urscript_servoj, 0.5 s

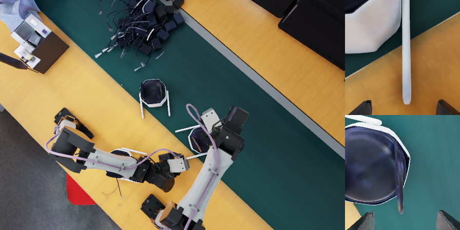R joints 11 114 107 -77 0 -61, 397 -199 178, 11 3 -99, 95 -30 10, 45. L joints -73 123 75 -6 -28 -32, 222 -175 45, 60 -35 -72, -52 -85 -2, 46. Camera 277 -105 983, 7 10 -99, 68 -73 -2
servoj([0.2003, 1.9912, 1.8699, -1.3356, 0.0001, -1.0680]) # right
rq_move(127) # right
servoj([-1.2754, 2.1414, 1.3071, -0.1134, -0.4965, -0.5534]) # left
rq_move(125) # left

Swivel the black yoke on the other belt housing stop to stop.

servoj([0.1996, 2.0480, 1.8549, -1.3241, -0.0029, -1.0856]) # right
rq_move(125) # right
servoj([-1.2513, 2.2061, 1.3651, -0.0909, -0.4820, -0.5321]) # left
